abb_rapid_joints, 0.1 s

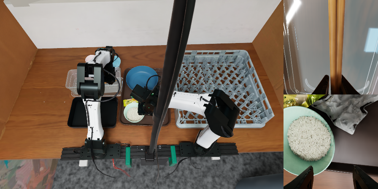R joints 59 91 61 -46 5 61, 187 17 102, 20 15 -97, -5 -99 -16, 43. L joints -6 128 98 -63 -3 -99, 416 226 45, -3 6 -100, 100 4 -2, 11. Camera -174 35 914, 50 0 -87, -2 -100 -1
T_ROB_R: MoveAbsJ [58.5,91.5,60.9,-45.9,5.3,60.8], vmax, fine, tool0;
T_ROB_R: g_MoveTo 43.0;
T_ROB_L: MoveAbsJ [-5.9,127.8,97.9,-62.9,-3.0,-98.6], vmax, fine, tool0;
T_ROB_L: g_MoveTo 11.4;

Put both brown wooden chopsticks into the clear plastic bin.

T_ROB_R: MoveAbsJ [57.6,93.8,59.5,-42.2,5.1,60.0], vmax, fine, tool0;
T_ROB_R: g_MoveTo 42.0;
T_ROB_L: g_MoveTo 26.1;
